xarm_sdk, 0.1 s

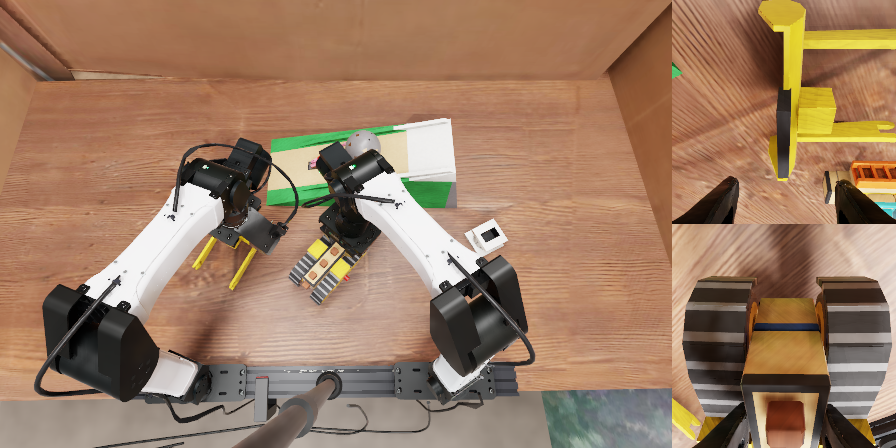R 259 -44 120, -18 18 -97, -67 -74 -1, 31. L 306 174 124, 13 23 -97, -88 48 0, 45. Camera 53 -33 850, 33 0 -95, -1 -100 0
right.set_servo_cartesian([259.0, -44.1, 120.4, -179.1, 14.6, -41.8])
right.set_gripper_position(301)
left.set_servo_cartesian([306.3, 173.5, 124.4, -179.9, 15.0, -118.5])
left.set_gripper_position(440)

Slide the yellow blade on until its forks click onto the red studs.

right.set_servo_cartesian([258.9, -44.2, 120.3, -179.0, 14.6, -41.7])
right.set_gripper_position(0)
left.set_servo_cartesian([308.3, 175.4, 118.4, -179.9, 15.1, -118.3])
left.set_gripper_position(443)
